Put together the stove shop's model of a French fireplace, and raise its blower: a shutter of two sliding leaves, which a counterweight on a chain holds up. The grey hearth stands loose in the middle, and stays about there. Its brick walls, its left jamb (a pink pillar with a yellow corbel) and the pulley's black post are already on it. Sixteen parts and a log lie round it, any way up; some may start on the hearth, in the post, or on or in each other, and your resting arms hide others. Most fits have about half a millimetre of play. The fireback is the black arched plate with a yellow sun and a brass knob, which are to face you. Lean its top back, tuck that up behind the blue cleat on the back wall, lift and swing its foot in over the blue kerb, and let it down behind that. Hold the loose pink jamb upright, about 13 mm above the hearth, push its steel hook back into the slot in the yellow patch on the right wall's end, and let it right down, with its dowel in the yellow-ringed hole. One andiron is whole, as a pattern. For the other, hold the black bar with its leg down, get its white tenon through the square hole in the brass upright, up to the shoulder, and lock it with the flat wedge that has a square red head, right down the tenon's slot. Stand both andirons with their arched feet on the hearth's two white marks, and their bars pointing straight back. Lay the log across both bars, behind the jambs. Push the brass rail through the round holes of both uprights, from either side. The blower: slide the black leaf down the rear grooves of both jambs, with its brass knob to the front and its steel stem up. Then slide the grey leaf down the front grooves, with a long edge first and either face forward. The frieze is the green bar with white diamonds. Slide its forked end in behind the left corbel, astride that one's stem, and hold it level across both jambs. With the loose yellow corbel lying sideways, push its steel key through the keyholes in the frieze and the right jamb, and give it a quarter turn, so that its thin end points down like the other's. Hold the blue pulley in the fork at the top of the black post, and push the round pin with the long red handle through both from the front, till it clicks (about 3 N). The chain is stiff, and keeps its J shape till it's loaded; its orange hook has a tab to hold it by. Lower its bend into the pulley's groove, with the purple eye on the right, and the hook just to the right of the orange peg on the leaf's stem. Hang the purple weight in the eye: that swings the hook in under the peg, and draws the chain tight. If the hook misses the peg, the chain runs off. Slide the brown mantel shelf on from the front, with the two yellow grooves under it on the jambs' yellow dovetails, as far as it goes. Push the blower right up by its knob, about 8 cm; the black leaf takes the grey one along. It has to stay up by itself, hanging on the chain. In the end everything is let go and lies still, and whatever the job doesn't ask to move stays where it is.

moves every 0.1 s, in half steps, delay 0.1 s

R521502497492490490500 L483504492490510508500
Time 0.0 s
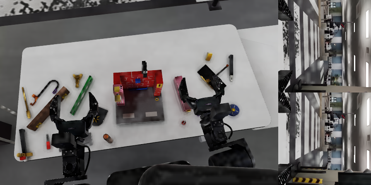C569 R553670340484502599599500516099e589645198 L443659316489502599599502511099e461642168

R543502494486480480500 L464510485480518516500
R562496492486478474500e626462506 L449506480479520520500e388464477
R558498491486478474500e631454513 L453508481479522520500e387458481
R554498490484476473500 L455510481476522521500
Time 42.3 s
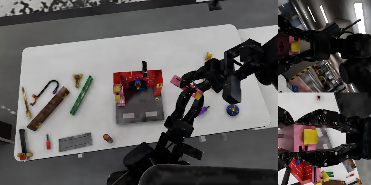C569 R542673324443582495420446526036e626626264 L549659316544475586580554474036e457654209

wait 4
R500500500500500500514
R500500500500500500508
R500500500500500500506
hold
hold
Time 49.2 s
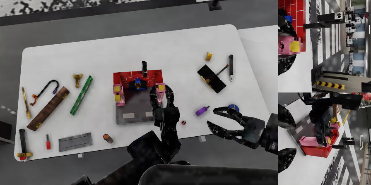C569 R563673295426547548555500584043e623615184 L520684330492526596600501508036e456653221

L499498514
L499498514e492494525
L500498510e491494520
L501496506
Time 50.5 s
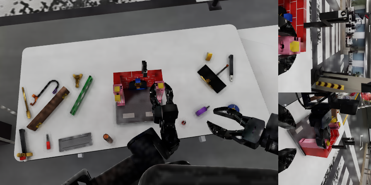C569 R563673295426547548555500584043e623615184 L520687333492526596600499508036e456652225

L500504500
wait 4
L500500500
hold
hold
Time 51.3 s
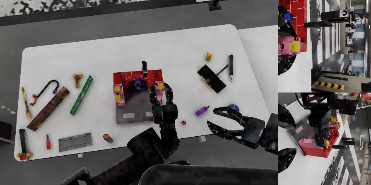C569 R563673295426547548555500584043e623615184 L520687333492526596600499508036e455652226

hold
L500500500500500500514
L500500500500500500513
L500500500500500500511
L500500500500500500505
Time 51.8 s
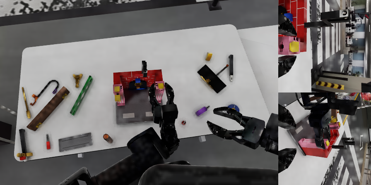C569 R563673295426547548555500584043e623615184 L520687333492526596600499508045e455652226

hold
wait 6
L503494470
L504486441
L508494450
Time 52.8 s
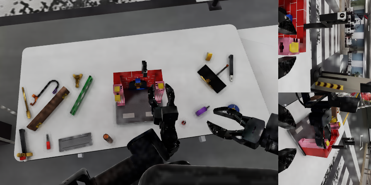C569 R563673295426547548555500584043e623615184 L520686330492525596600499508047e454652225

L505492452
L499486438
L501490428
L479494441502508499500
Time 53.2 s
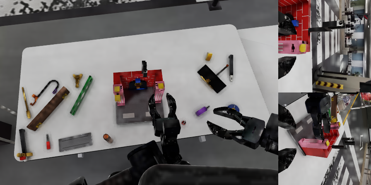C569 R563673295426547548555500584043e623615184 L520683319492525596600499508047e449652219

L454496454504514499500
L443502462502514500500
L444498466502516500500
L440502469500516500500e421464462
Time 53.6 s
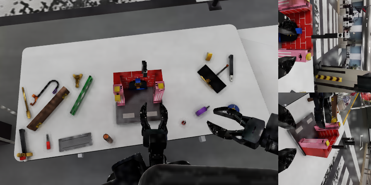C569 R563673295426547548555500584043e623615184 L512682310501523597600499499047e436648213

L437506472500514502500e427462462
L437504472499516504500
L434506474497518505500
L434506476495516505500
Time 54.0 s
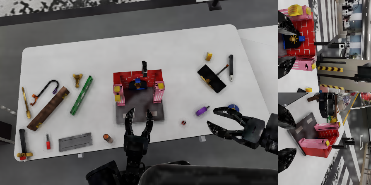C569 R563673295426547548555500584043e623615184 L499683304513524596599501486047e420640207

L436504476494516507500
L435506478494518509500
L437508479494516509500
L435508478494516509500
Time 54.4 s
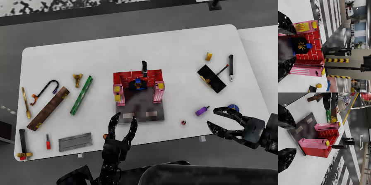C569 R563673295426547548555500584043e623615184 L486685299524529593596505473047e406626204

L435510478491518510500
L435510480491516510500
L435508480489516510500
L433510480489518512500
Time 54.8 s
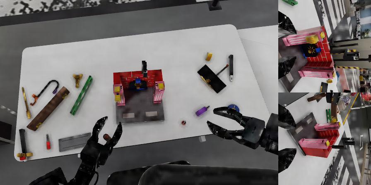C569 R563673295426547548555500584043e623615184 L473688294534537587592509461047e397612202

L434508482491516512500
L432510484489514512500
L429512481488516514500
L430510483490516514500
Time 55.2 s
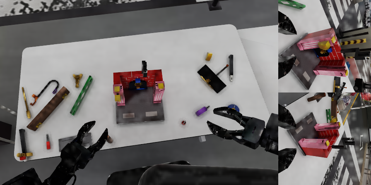C569 R563673295426547548555500584043e623615184 L460690289541547578585512448047e392599200

L430510483489514512500
L428510483487514511500
L430508485489514512500
L430508485489514512500
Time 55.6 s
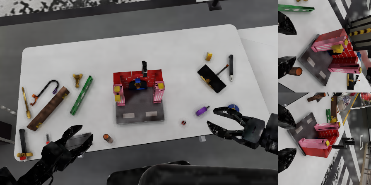C569 R563673295426547548555500584043e623615184 L447692285546557568577513437047e390589199

L426510482488514514500
L428510485490512514500
L430510483489512512500
L428512483487512511500
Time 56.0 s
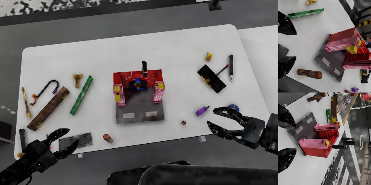C569 R563673295426547548555500584043e623615184 L434695280548566558569513428047e389583198

L426510484488510514500
L428510485488510514500
L426512482488512514500
L428512485491512512500
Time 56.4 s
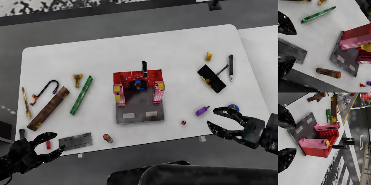C569 R563673295426547548555500584043e623615184 L421697276547575546561511421047e389580198

L428512485489510512500
L428514485488510514500
L431514486490510514500
L432516484488510514500
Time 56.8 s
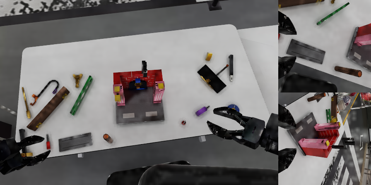C569 R563673295426547548555500584043e623615184 L407700271543583535553509415047e389580199

L432518484488510514500
L433516488491508512500
L433520486488508514500
L433524486488510516500
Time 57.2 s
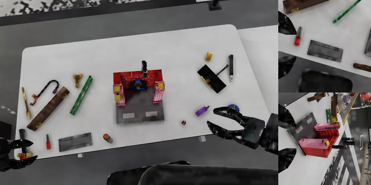C569 R563673295426547548555500584043e623615184 L393704267538589524545505411047e389583200

L439522489490508514500
L460512495496504509500
L468510496496504507500
L471514493494504507500
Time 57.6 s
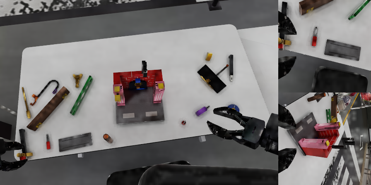C569 R563673295426547548555500584043e623615184 L383708264531594516539503408047e389586201

L472512495496504507500
L476510496496504507500
L480508499
L484506500497502503500
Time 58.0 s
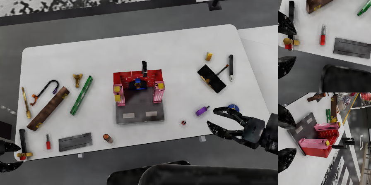C569 R563673295426547548555500584043e623615184 L378710262527595512536501407047e390589202

L484506498
L485506501499500504500
L486506497497502503500
L488504499
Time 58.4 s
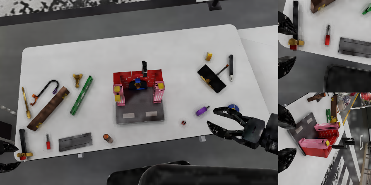C569 R563673295426547548555500584043e623615184 L375711262525596510535500406047e390591203

L493502502
L496500501
hold
hold
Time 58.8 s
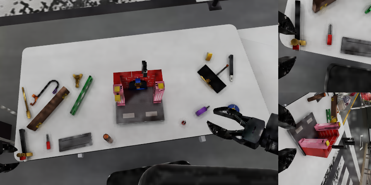C569 R563673295426547548555500584043e623615184 L374712261525596509535500406047e390592204

L501518504500500502500
L503532505
L507534506
L501526504
L499520504
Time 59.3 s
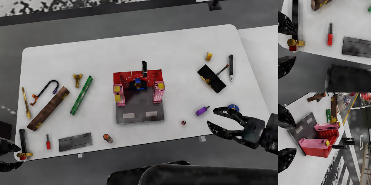C569 R563673295426547548555500584043e623615184 L375717262524597509535500406047e391596205

L500514502
L500512500
L502514500
L502516500
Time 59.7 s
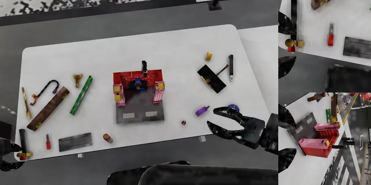C569 R563673295426547548555500584043e623615184 L375720263524597509535500406047e391599206

L502516500
L500512502
L500506502501500502460
L500502500501500502460
